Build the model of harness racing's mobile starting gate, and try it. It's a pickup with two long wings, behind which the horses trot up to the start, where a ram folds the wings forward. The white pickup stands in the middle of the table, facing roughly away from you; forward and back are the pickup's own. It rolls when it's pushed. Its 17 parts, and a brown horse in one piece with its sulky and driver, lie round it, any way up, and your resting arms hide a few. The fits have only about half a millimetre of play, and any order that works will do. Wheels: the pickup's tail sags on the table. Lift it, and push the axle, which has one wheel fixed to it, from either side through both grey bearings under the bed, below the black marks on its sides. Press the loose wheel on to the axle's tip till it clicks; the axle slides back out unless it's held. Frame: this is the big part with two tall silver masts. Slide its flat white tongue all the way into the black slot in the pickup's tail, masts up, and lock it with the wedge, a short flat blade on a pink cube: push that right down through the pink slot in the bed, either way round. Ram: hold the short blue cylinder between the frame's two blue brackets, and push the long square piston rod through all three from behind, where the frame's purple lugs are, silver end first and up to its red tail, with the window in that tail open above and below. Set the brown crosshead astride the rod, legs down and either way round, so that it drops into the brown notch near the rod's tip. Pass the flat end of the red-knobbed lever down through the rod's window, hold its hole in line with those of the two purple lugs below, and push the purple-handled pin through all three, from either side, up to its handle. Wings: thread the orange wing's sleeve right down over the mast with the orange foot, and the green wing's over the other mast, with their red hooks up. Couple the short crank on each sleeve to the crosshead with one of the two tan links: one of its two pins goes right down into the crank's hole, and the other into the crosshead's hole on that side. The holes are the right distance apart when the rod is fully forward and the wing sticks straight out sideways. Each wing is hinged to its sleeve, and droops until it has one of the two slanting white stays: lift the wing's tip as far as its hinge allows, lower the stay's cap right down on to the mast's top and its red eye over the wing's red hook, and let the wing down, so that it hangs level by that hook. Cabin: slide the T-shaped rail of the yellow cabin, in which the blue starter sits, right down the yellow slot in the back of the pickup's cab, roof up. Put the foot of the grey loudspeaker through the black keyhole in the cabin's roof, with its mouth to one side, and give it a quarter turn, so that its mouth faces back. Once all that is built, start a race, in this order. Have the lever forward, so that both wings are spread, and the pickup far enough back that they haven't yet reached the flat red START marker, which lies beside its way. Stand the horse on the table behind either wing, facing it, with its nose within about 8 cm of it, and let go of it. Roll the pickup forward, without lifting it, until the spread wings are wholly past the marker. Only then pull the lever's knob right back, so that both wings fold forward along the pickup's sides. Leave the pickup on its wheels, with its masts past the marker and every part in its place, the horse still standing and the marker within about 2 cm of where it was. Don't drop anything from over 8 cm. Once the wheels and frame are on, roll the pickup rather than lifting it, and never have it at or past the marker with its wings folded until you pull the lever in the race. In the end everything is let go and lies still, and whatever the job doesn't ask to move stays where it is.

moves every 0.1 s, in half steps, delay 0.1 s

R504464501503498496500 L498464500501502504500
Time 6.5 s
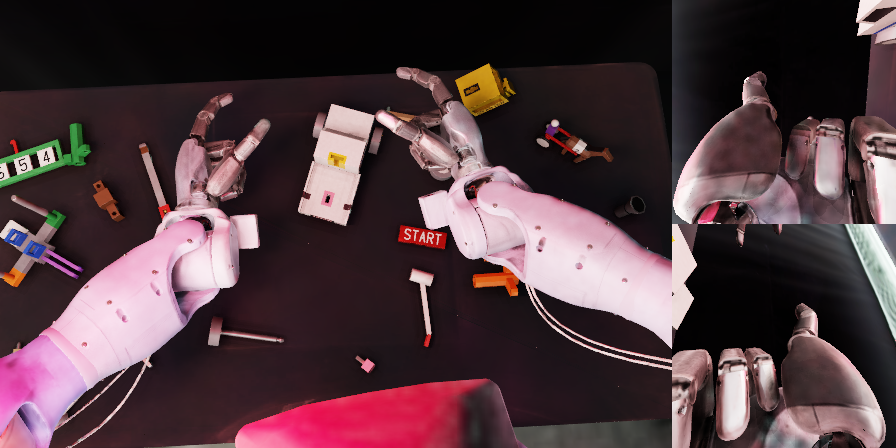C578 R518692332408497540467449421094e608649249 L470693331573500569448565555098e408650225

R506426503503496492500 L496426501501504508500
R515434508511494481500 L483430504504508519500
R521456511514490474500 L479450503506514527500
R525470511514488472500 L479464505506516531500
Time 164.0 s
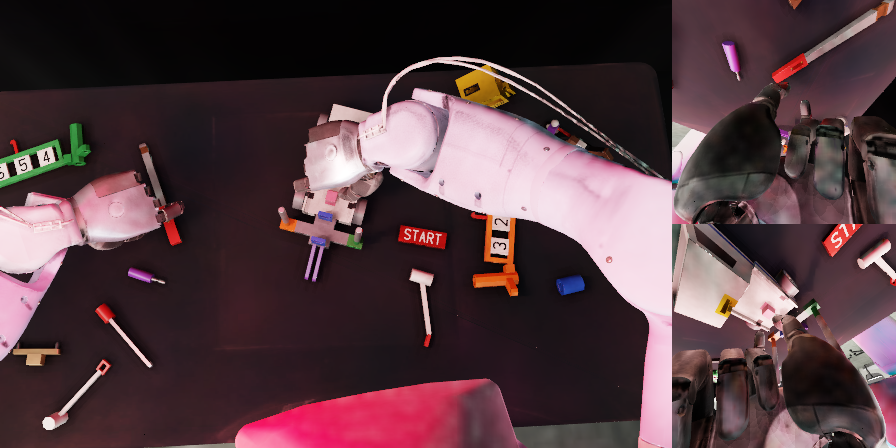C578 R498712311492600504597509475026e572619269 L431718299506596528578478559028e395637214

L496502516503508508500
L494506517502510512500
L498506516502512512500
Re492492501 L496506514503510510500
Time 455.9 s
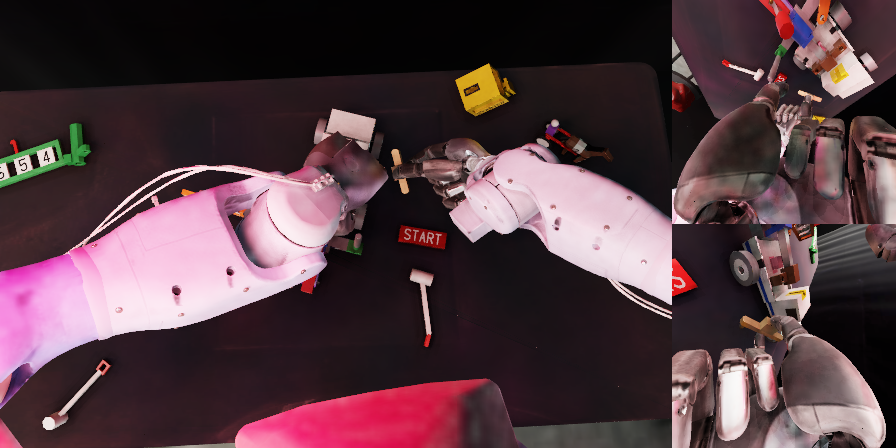C578 R526719315416554497452423458021e608641252 L507694298498600504533497595033e422615246

R499494476487524522490 L524512501499500504500
R497494473487524522490 L524512501
R497496475487524524490e519502482 L526510501501500504500
R499496476487524524490e517502482 L526510501e530496514
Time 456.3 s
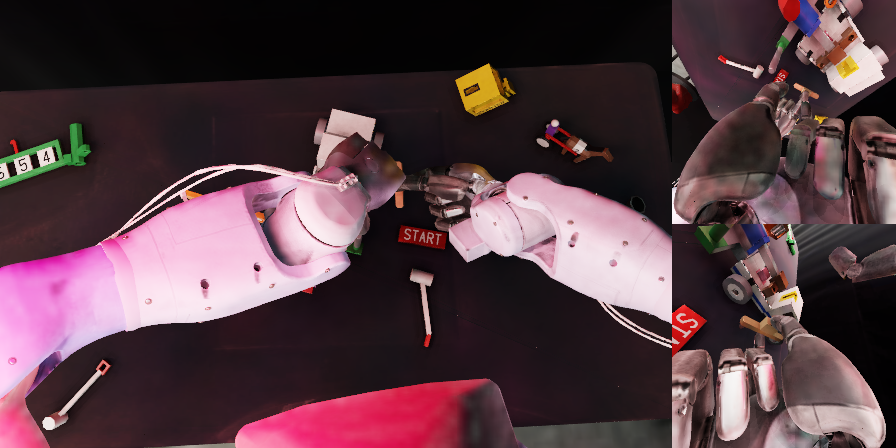C578 R525718310408539508461412475021e613643247 L512696299495600504533497595033e427616249

R499494476487524522490 L526512501499500504500
R499494476487524522490 L524510503
R499494476487524522490 L524512501501502504500
R499496476487524520490 L522510503
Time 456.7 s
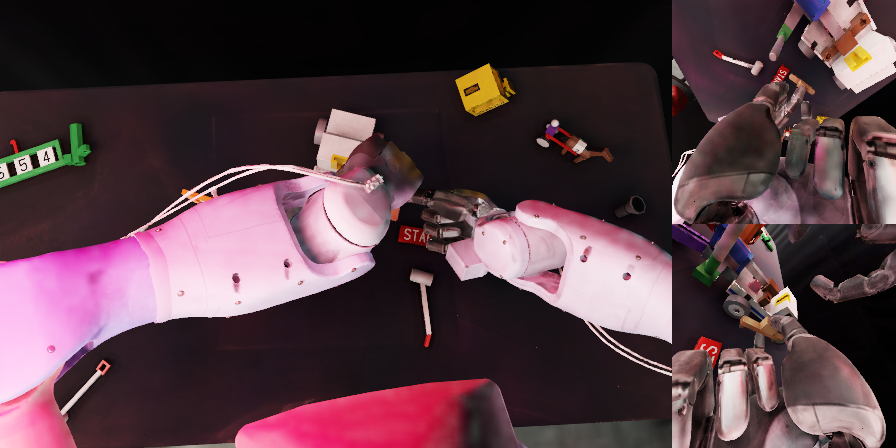C578 R524717304405523522474404491021e617645243 L517698299493600505533498594033e433616252

R500498486492514513490 L514508502
R500498488494512511490 L512508502
R498496484492516515490 L514510502500500502500
R498498484492516515490 L514510500e523494507
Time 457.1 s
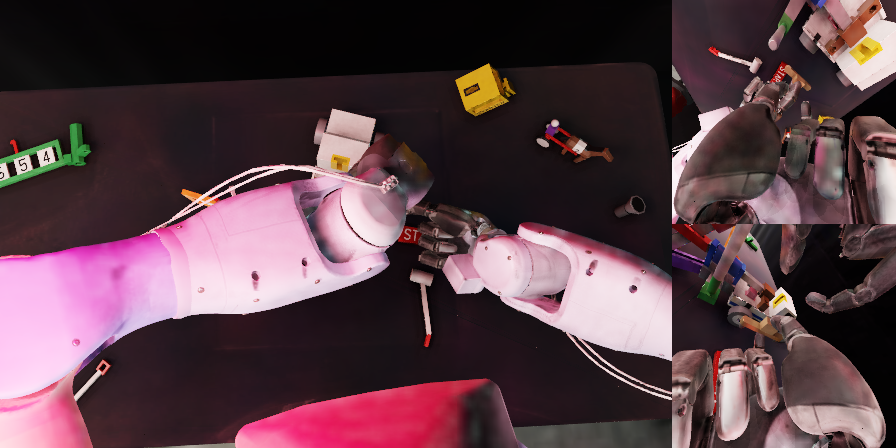C578 R523716300407514533485401500021e619647239 L520700300491599505533498594033e437617253

R499498494495508507490 L512512500502500502500e521494507
L510510501
L508512501
L506510501500500502500
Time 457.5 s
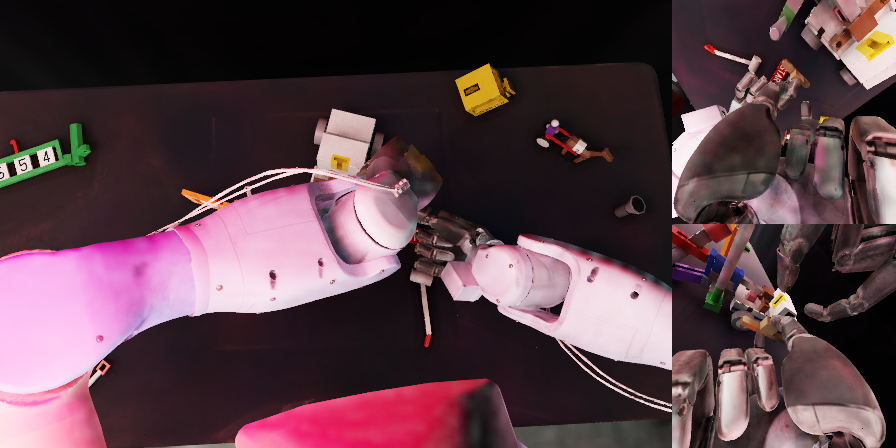C578 R523716299408511537490401504021e619648237 L522702300490599506533498594033e440617254

L506510501
L504510501
L502510500
L502508500
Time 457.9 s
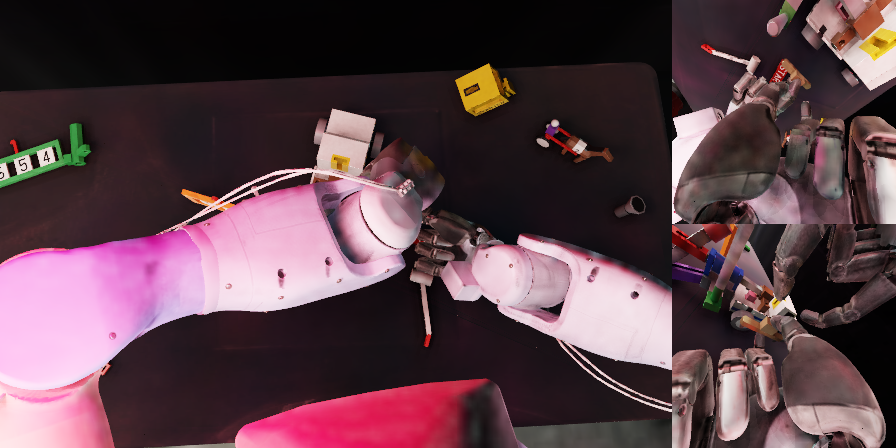C578 R523716299408511537490401504021e619648237 L523704300489599506533498594033e442618255

L502508500
L502508500
L502506498
L502506498
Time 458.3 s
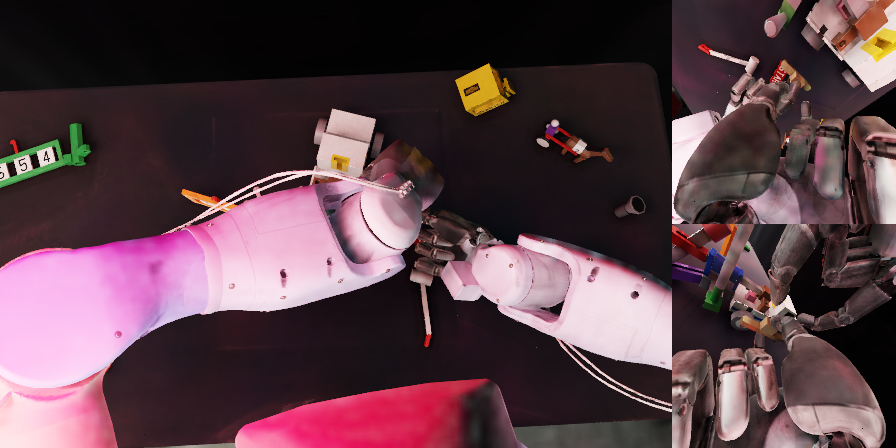C578 R523716299408511537490401504021e619648237 L523706300489599506533498594033e442619255

L500506500
L500508500
L502508500e508496501
L502508500e510496501
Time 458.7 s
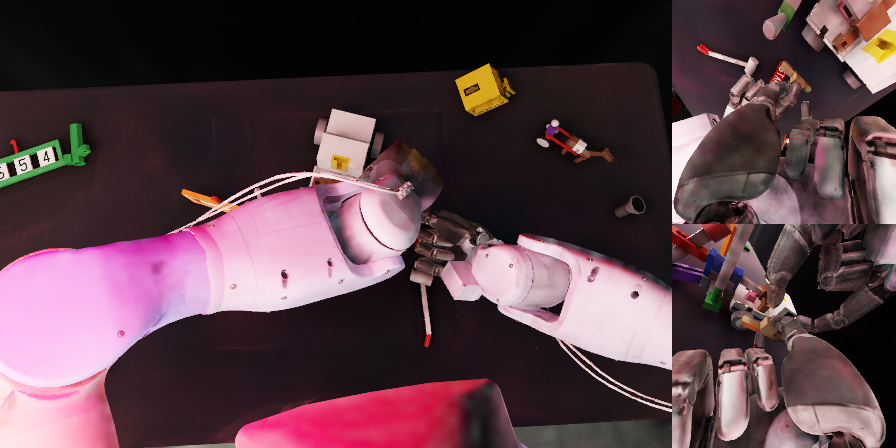C578 R523716299408511537490401504021e619648237 L523707300489599506533498594033e443620255

L502506500
L500506500
L500506500
L500504500
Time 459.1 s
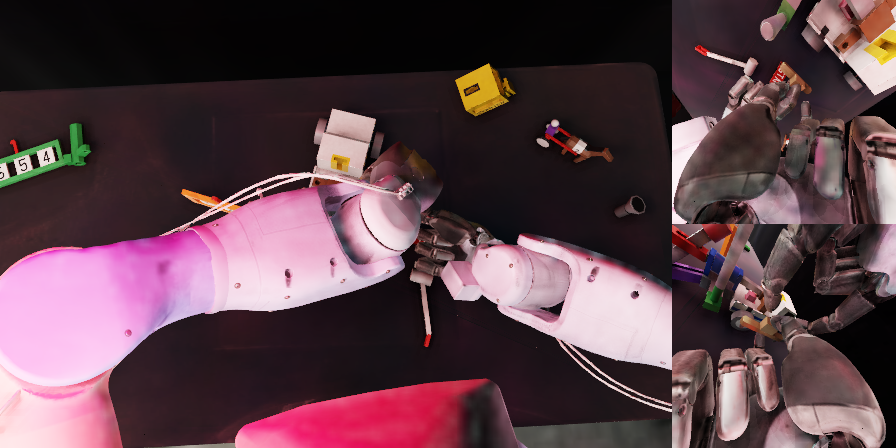C578 R523716299408511537490401504021e619648237 L523708300489599506533498594033e444620255

hold
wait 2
L500508498
L500512500
L500512500
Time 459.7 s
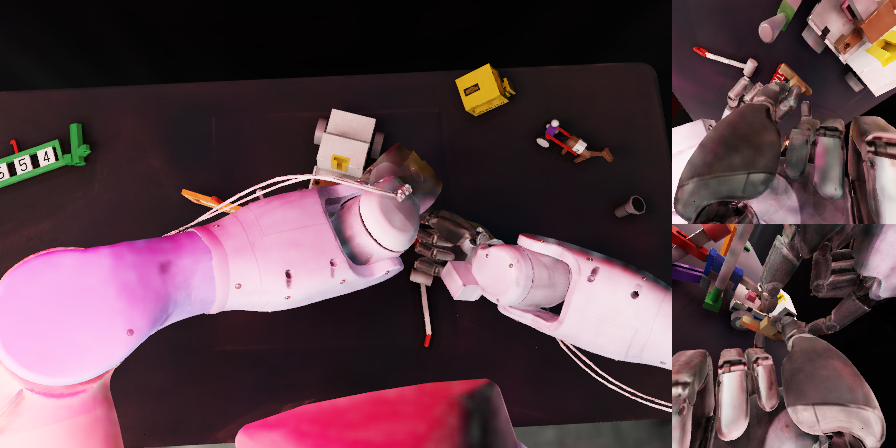C578 R523716299408511537490401504021e619648237 L523709300489599506533498594033e444620255

L500512500
L498512500
L498510500
L500508502
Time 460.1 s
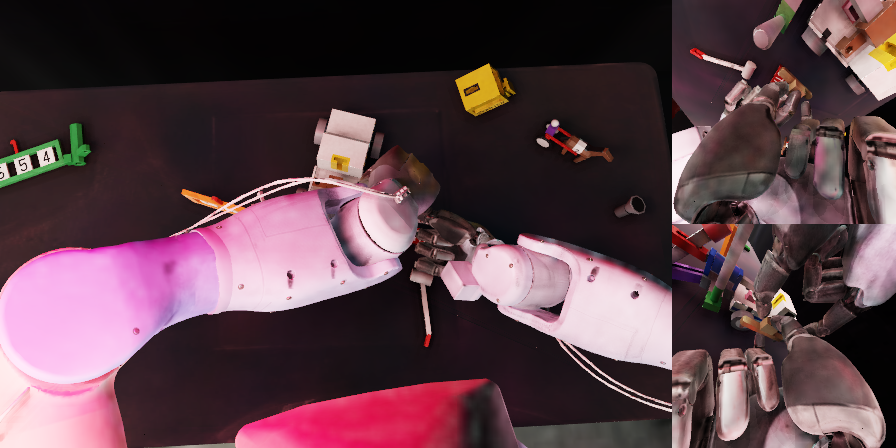C578 R523716299408511537490401504021e619648237 L523712300489599506533498594033e444622255

L500506500
L500506500
L498506500498498500500
L498508500
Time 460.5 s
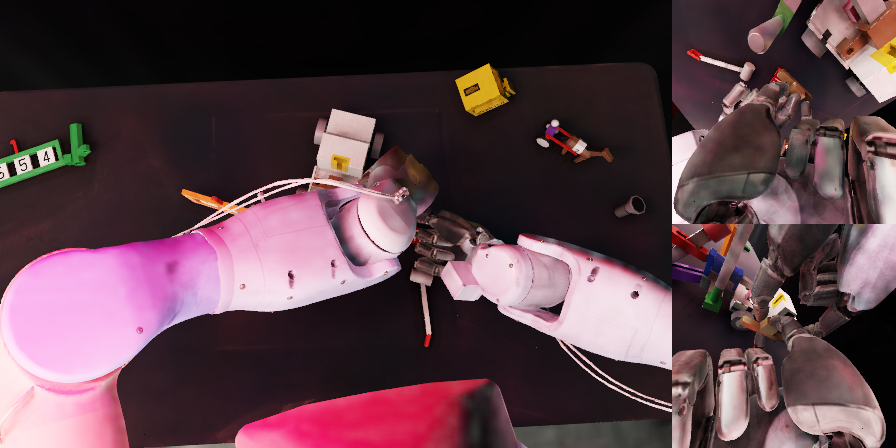C578 R523716299408511537490401504021e619648237 L523713300489599505533498594033e445622255

L500508500
L500508500
L500506500
L498506500
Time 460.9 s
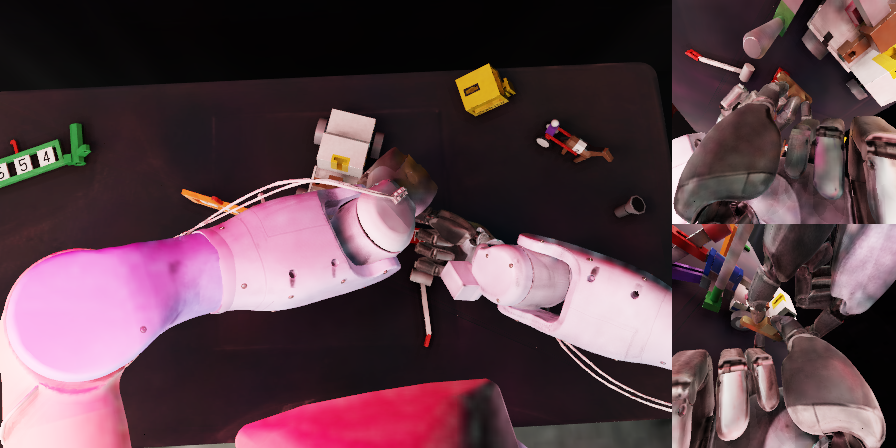C578 R523716299408511537490401504021e619648237 L523715300489599505533499595033e445623255

L500504500
L500506500500500500495
L500506500500500500495
L498506500
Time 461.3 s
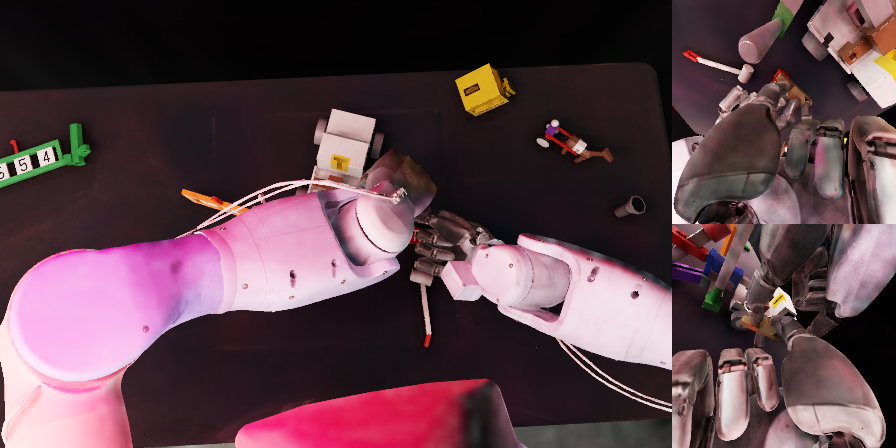C578 R523716299408511537490401504021e619648237 L522716300489599505533499595032e445624255

L500504500500500500470e494512497
L500502500500500500470e494512497
L498500500500500500482
L498500500500500502482
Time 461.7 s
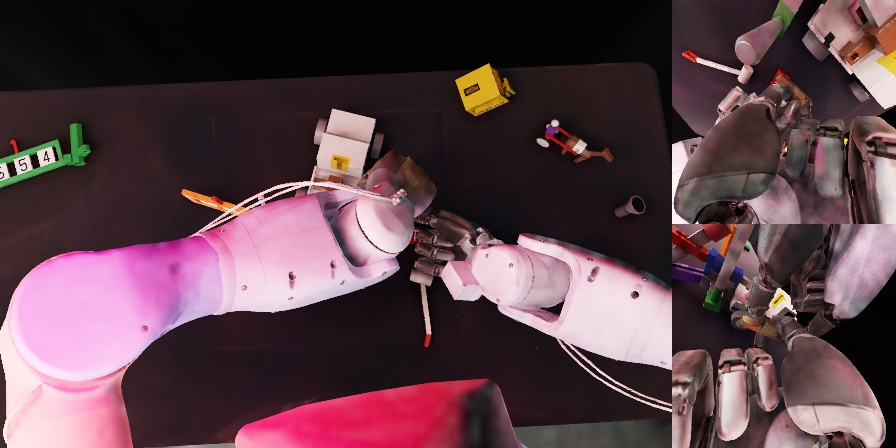C578 R523716299408511537490401504021e619648237 L523716300490599505533499594020e445626255

L498500502500500502482
hold
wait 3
R500500500500500500516
R500500500500500500516
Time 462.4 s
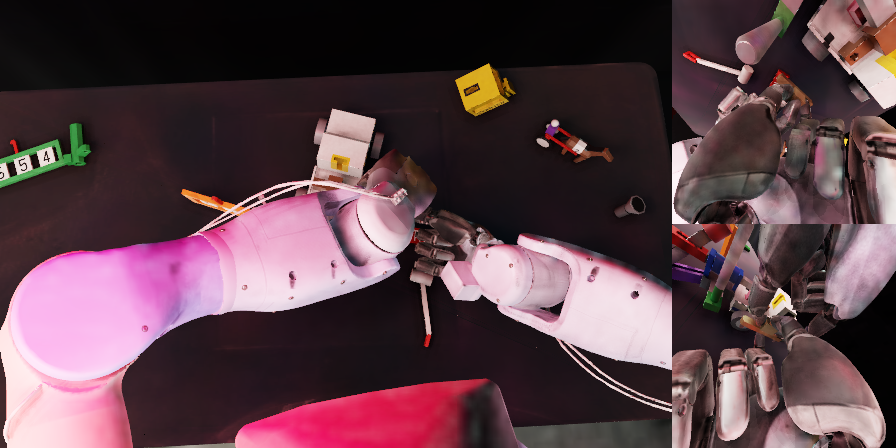C578 R523716299408511537490401504021e619648237 L523716300489599505533499594020e445626255

R500500500500500500513
hold
hold
hold
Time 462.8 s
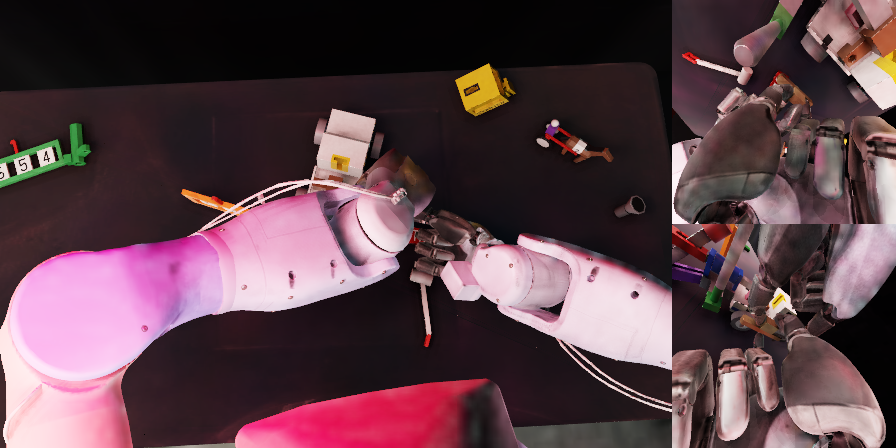C578 R523715299408511537490401504032e620648237 L522716301489599505533499594020e445626255

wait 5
R511500495
R521498491
R526498489
R526498489
R517500492 L494490499
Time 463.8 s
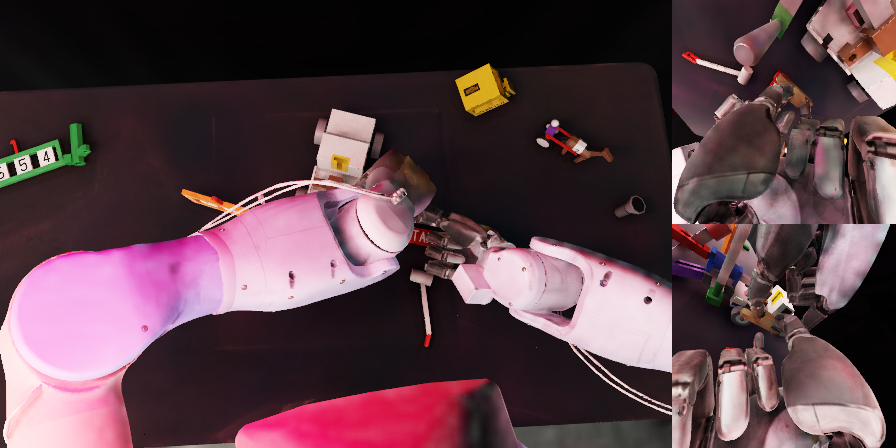C578 R527715298408511537490401503032e622646235 L522716301489599505533499594020e444625255

R509500495 L488480500
R507500495 L483474504
R507500495 L485474504
R507500495 L485476504500498500490
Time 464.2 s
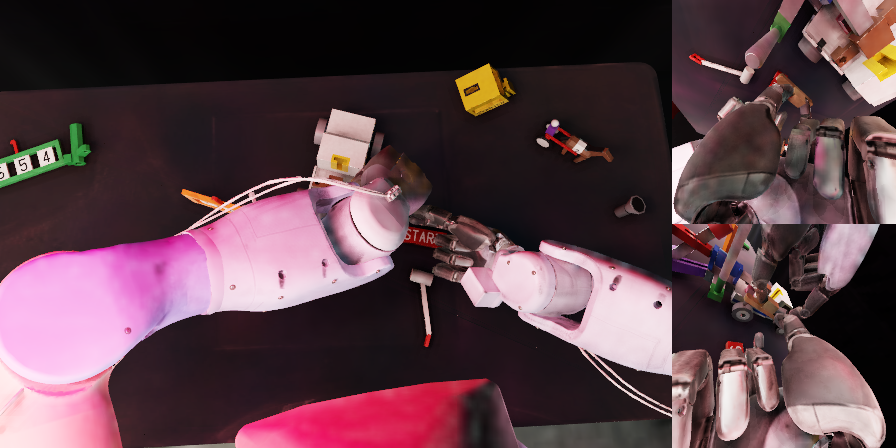C578 R530715297408511537490401503032e623645234 L520712301489599505533499594020e442623255

R507500495 L486476502
R506500497 L488480502
L486482502502498500490
L480482501
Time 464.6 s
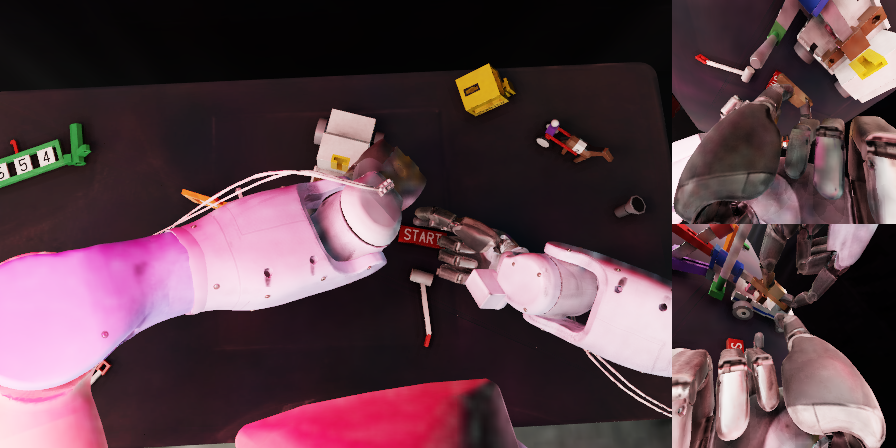C578 R531715296408511537490401504032e624644233 L517708301489599505532499595020e439620254

L477482505
L477482503
L482484502500500502490
L479490503502498502490
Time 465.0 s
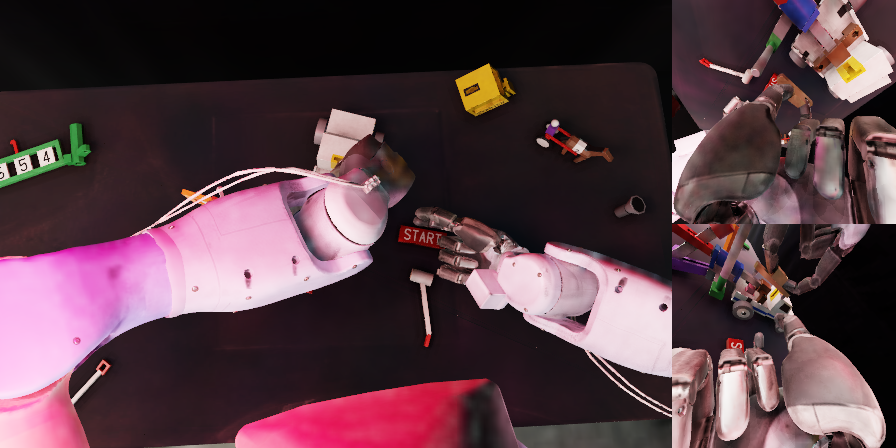C578 R531715296408511537490401504032e624644233 L513704302489599506532498595020e435617253

L475494503
L473496504
L473496504
L473498504502498500490e489484494
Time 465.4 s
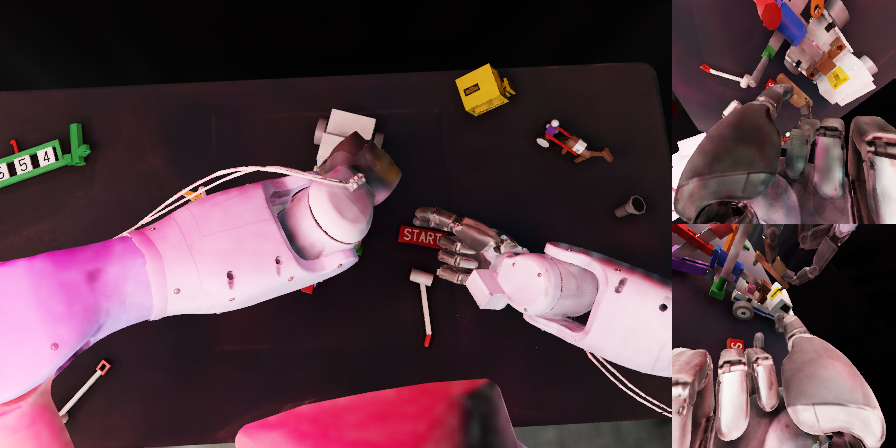C578 R531715296408511537490401504032e624644233 L508703302488599507531498595020e432615251

L473500504e489484494
L473500504
L471500504502498502490
L473500504
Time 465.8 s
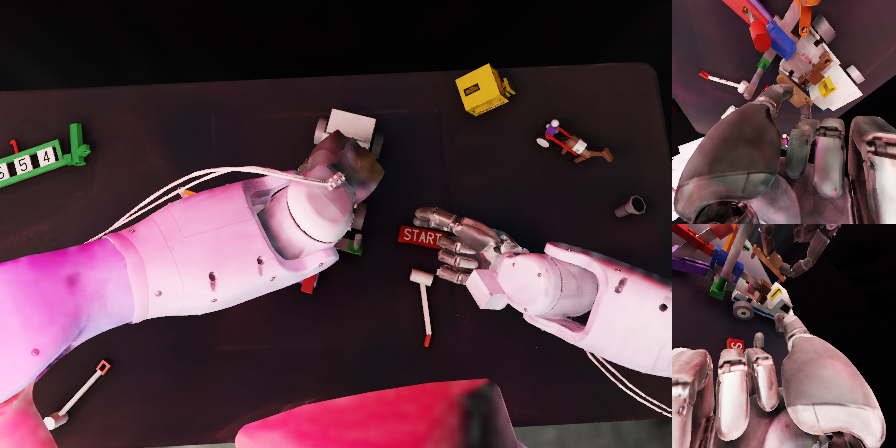C578 R531715296408511537490401504032e624644233 L503703303487599508530497595020e429613250

L473502504
L484502502
L486502502
L484504502502500500490
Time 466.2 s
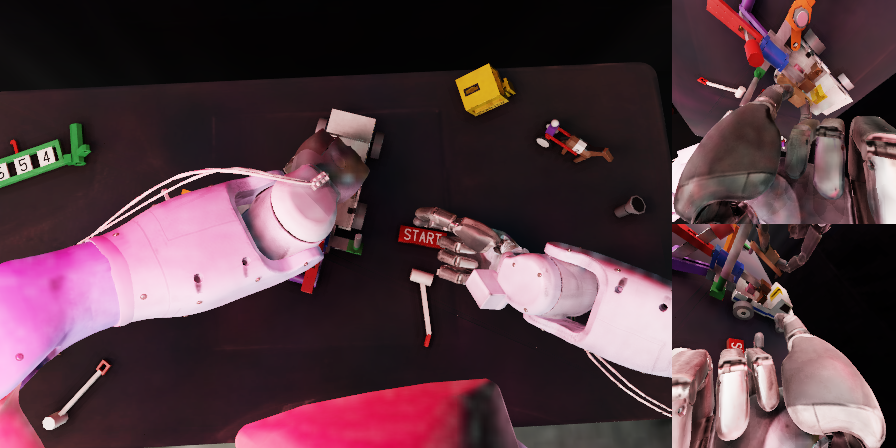C578 R531715296408511537490401504032e624644233 L498704304486599508529496596020e426613249

L484504502
L486504502
L486506502
L486506502
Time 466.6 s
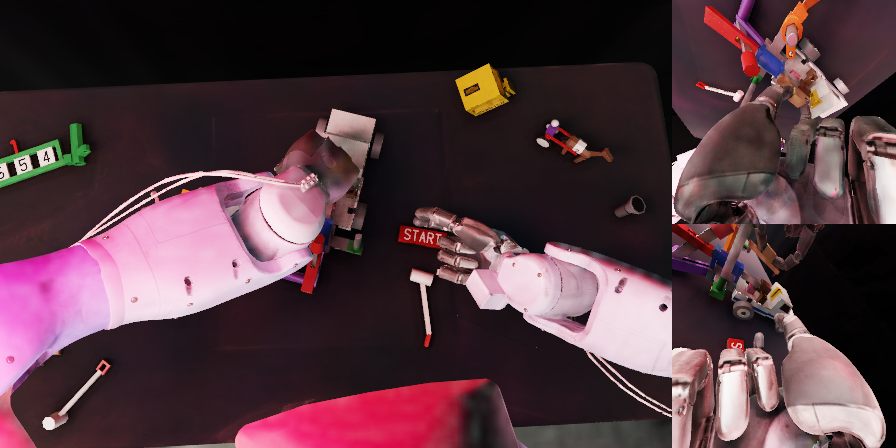C578 R531715296408511537490401504032e624644233 L495705304486599509529495596020e425613248

L488504502502498500490
L492506501
L494508501
L492508501
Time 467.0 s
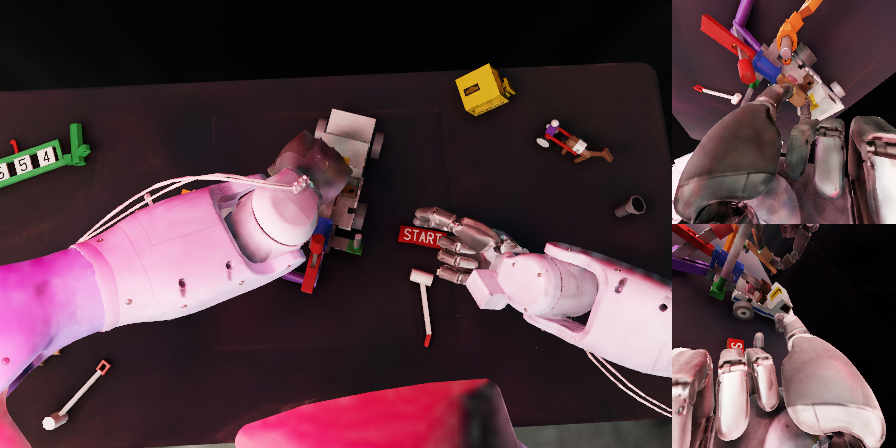C578 R531715296408511537490401504032e624644233 L493706305486599510529494596020e423613247

L494506501
L494506501
L494506499
L496504499
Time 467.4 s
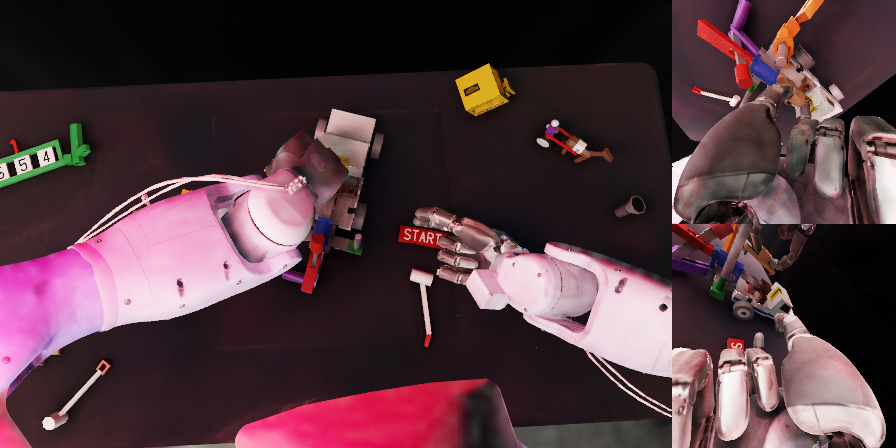C578 R531715296408511537490401504032e624644233 L492707305486598510528494596020e423614247

L498504500e506494503
L498506500
L498504502
L498506500
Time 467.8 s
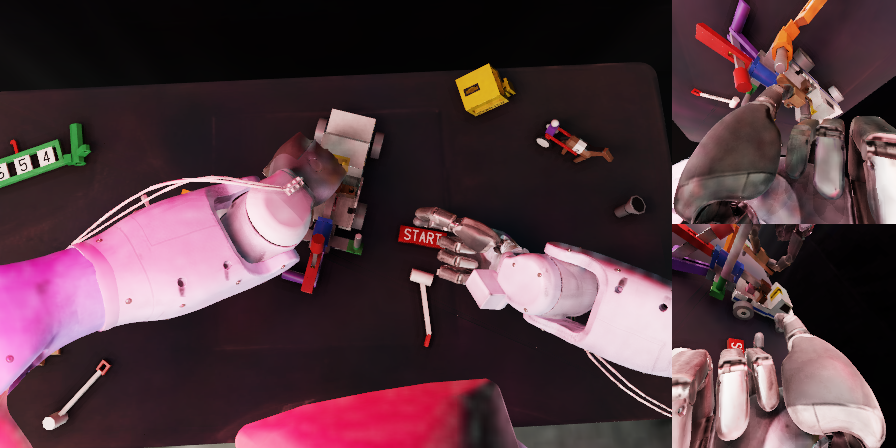C578 R531715296408511537490401504032e624644233 L491708305486598510528494596020e424613248

L498508500
L498508500
L498506500
L498506500
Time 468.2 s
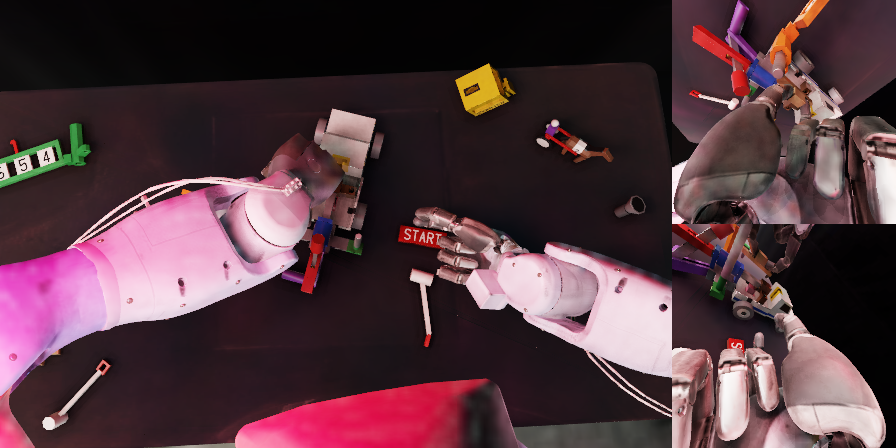C578 R531715296408511537490401504032e624644233 L491710305486599510528494596020e424614248

hold
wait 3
L500502500
L500506500502500498490
L500506500
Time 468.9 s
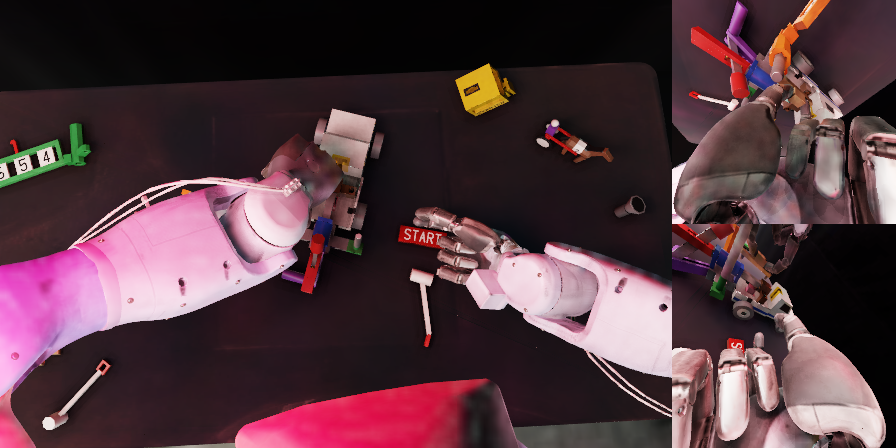C578 R531715296408511537490401504032e624644233 L491710305486599510529494596020e424615248

L498506502
L498506502502498498490
L500504500
L498504500
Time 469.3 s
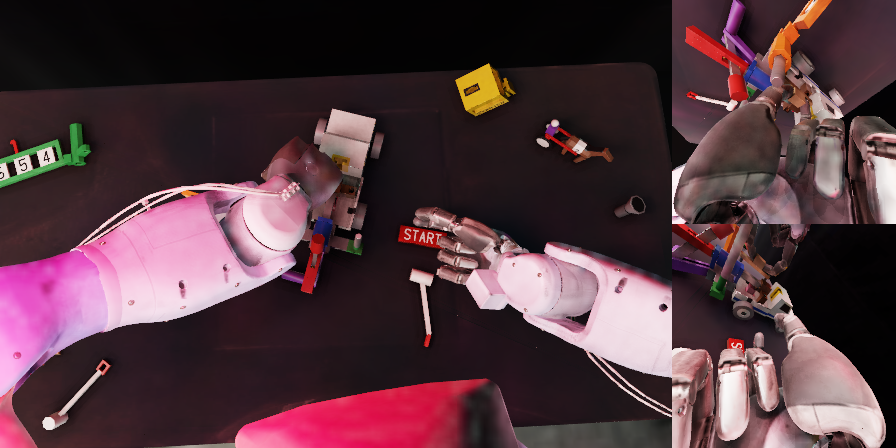C578 R531715296408511537490401504032e624644233 L491712305487599511528492596020e424616248

L500504502
L500504502
L500504500
L498504500
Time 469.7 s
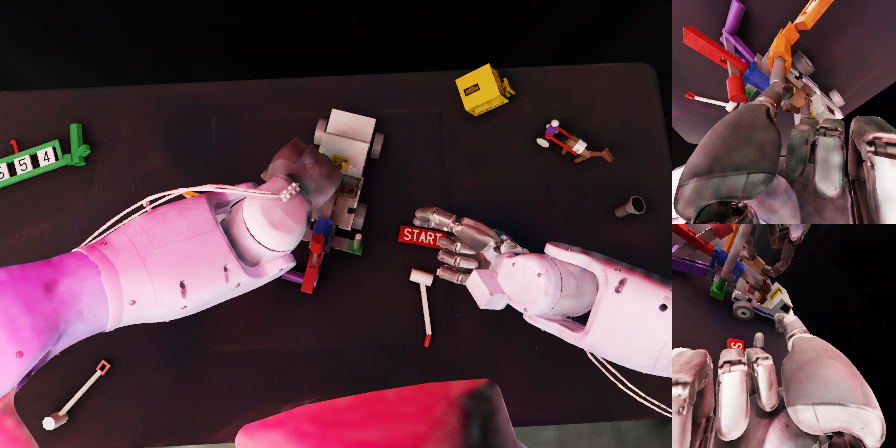C578 R531715296408511537490401504032e624644233 L491712305488599512528492596020e424616248

L498504500
L500504500
L500504502
L500506502
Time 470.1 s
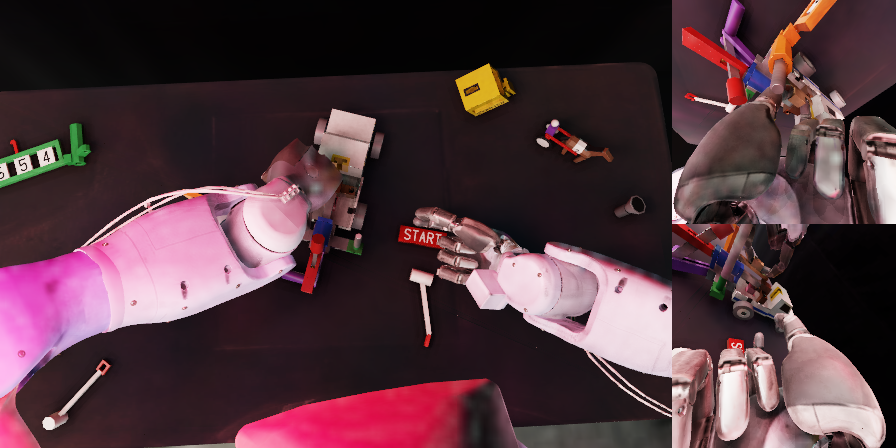C578 R531715296408511537490401504032e624644233 L490713305488599512528492596020e424617248

L500508500
L500508500
L498506500
L498506500
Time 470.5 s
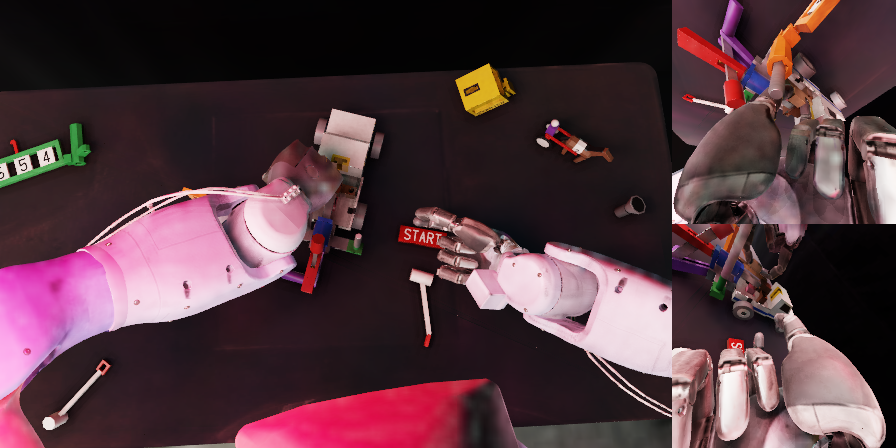C578 R531715296408511537490401504032e624644233 L490715305488599512528492596020e424617248

L500506502
L500504502
L500502500
L500504500
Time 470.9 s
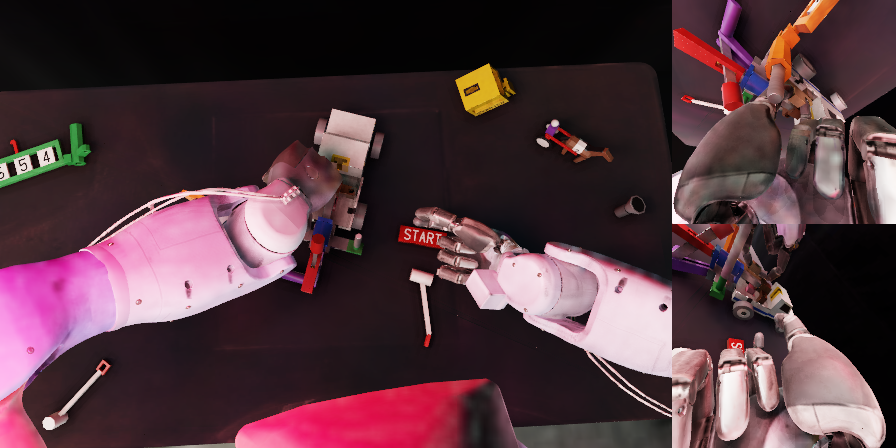C578 R531715296408511537490401504032e624644233 L490715305488599512528492596020e425618248

L500504500
L500500500
hold
L500498500
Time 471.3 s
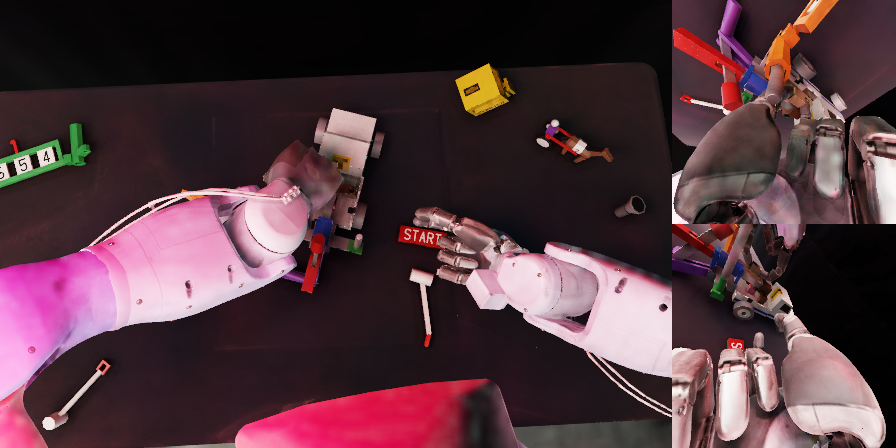C578 R531715296408511537490401504032e624644233 L491716305488599512528492596020e425618248

hold
hold
hold
hold
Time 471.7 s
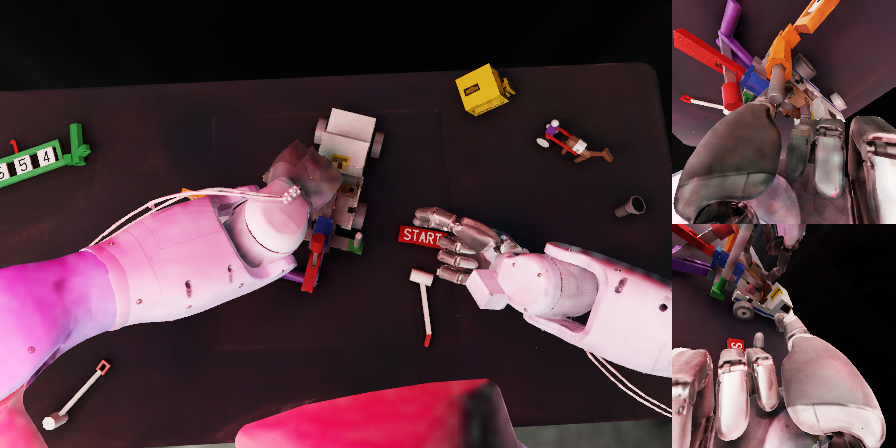C578 R531715296408511537490401504032e624644233 L491716305488599512528492596020e425618248

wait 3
L500500500500500500515
L500500500500500500515
L500500500500500500513
hold
hold
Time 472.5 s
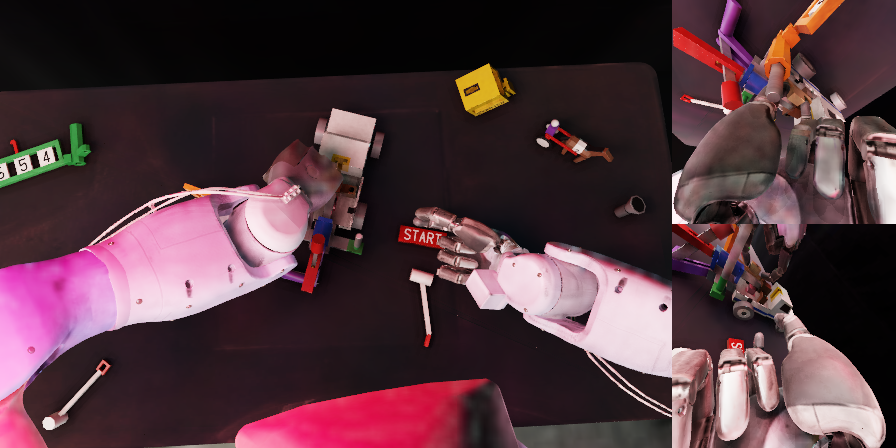C578 R531715296408511537490401504032e624644233 L491715306488599512528492596030e425618248

hold
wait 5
L496462501
L492422503
L467418520501494504500
